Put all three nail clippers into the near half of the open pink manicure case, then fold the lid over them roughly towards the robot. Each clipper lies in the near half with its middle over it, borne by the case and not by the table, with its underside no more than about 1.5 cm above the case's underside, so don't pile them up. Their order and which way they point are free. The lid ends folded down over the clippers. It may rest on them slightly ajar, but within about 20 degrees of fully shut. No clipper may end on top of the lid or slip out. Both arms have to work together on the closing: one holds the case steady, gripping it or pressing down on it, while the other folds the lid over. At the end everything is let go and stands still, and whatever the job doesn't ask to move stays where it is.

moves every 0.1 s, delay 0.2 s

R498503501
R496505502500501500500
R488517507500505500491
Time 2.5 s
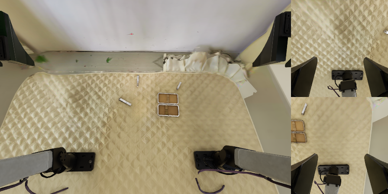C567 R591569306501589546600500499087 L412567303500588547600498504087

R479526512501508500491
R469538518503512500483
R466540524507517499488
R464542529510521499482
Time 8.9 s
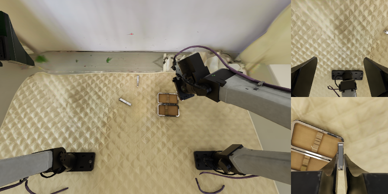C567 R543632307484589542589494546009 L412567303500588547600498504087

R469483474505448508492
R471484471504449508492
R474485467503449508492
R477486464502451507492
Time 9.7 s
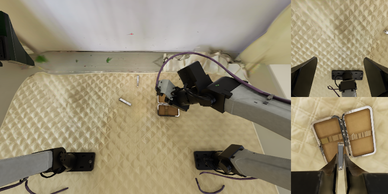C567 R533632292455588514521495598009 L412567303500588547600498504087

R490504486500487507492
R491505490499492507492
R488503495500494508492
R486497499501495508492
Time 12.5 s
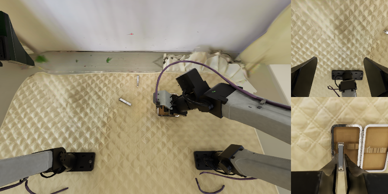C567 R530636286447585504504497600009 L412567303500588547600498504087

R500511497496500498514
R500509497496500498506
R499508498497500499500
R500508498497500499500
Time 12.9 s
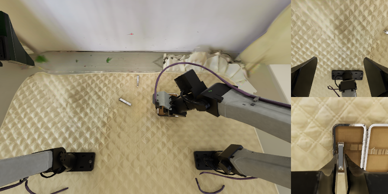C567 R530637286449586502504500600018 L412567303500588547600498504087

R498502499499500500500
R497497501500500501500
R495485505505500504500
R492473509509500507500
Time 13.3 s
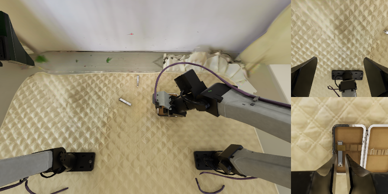C567 R530637286448586503504499600015 L412567303500588547600498504087

R492462508508500506500
R493457505504501503500
R484462503496504498500
R477469500491507495500
R461484503489513493511
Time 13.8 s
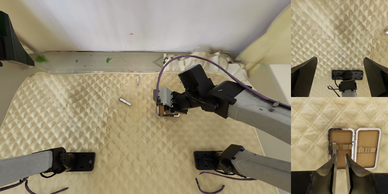C567 R526625290443581509503491600015 L412567303500588547600498504087

R451500509487519491511
R441506517490524491514
R435504526495528493508
R432501531499530495507
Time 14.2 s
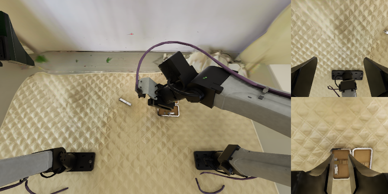C567 R508621291446584505509500600028 L412567303500588547600498504087

R430500535501530497500
R439507534502528498500
R450515530501526498500
R471524522501521497500
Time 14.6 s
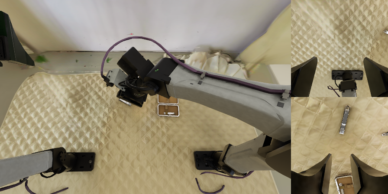C567 R483620297449585514529502596034 L412567303500588547600498504087

R483528518502516497500
R493531514502511498500
R494532513503509499500
R496534511503507499500
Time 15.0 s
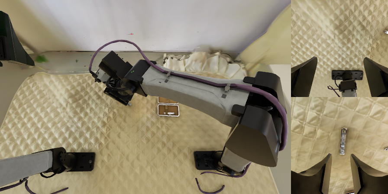C567 R475627300453586519541502591034 L412567303500588547600498504087

R499538509502506498500
R499533508502505498500
R499526508503505498500
R499518509503505498500
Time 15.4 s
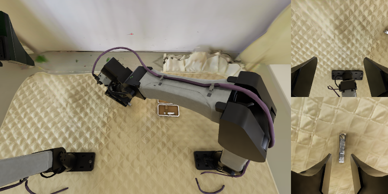C567 R475635301453586519542503591034 L412567303500588547600498504087

R499514508503505498500
R501514507502505498500
R502514506502505497500
R502515505501505497500
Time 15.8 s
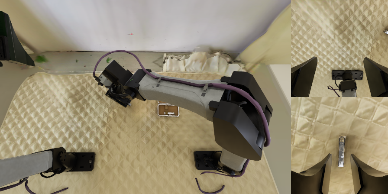C567 R474636302451585521542502591034 L412567303500588547600498504087

R503514505501505497500
R503513504501504497500
R502507503501503498500
R500502502
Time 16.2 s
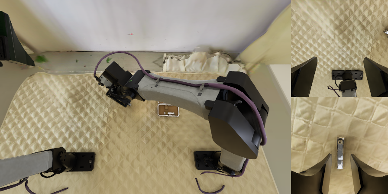C567 R474639303454586522545501589034 L412567303500588547600498504087

hold
hold
hold
hold
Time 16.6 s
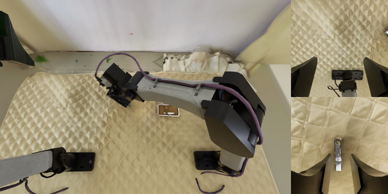C567 R475640303455586524546500589034 L412567303500588547600498504087

R499502499
R498504497498499500500
R498505497498499500492
R498505496498499500492
R497502497498499501488
R497500497498499501493
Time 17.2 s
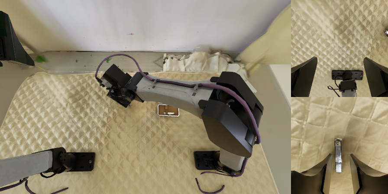C567 R475642303456587523546500589027 L412567303500588547600498504087

R497499498499499501476
R497499498499499501480
R497500498499499501489
R498499498499499501489
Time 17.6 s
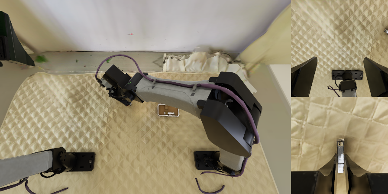C567 R475642303456587523546500589012 L412567303500588547600498504087

R498500498499499501489
R498494498
R498489498
R498478498
R498467498
R502459497
R507455495499498501490
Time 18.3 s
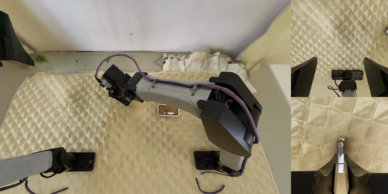C567 R474640303456587523546500589012 L412567303500588547600498504087

R524460490499494501490
R536459488501491502490
R554463485503486503490
R568472486503483503490
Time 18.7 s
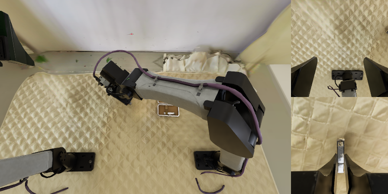C567 R477635300457588520544501590012 L412567303500588547600498504087

R574479488504481503490
R570481489505479505490
R566481488506477506490
R564482486507476507490
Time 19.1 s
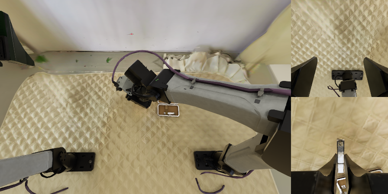C567 R502633295457589513532501595012 L412567303500588547600498504087

R559484486506477507490
R555487484505478505490
R539494485503482504490
R527502484502485503490
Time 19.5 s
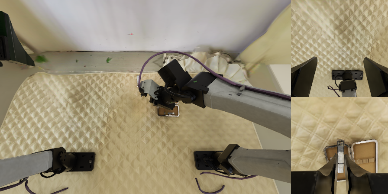C567 R522630293451587510516498599012 L412567303500588547600498504087

R514509486501488502490
R508511489500492503490
R502507495502495504490
R500505500502496504490
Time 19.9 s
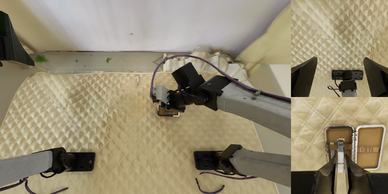C567 R529634289452587504506498600012 L412567303500588547600498504087

R500501501502497504490
R500499500501497504490
R501498499500498503490
R502498498500498503490
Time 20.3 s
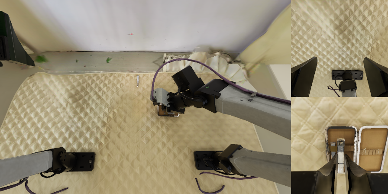C567 R529636290450587505505496600012 L412567303500588547600498504087

R502499498500498503490
R502498497500498503490
R502498497
R500497498
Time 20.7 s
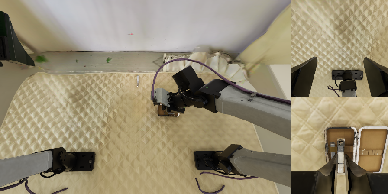C567 R529637290450586505504497600012 L412567303500588547600498504087

R499496500
R499495500
R500495501
R500496501
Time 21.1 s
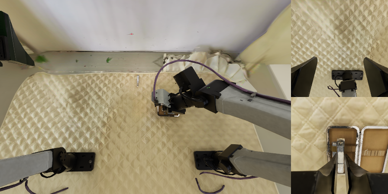C567 R529637289448586503503498600012 L412567303500588547600498504087

hold
hold
hold
R501504501499501498490
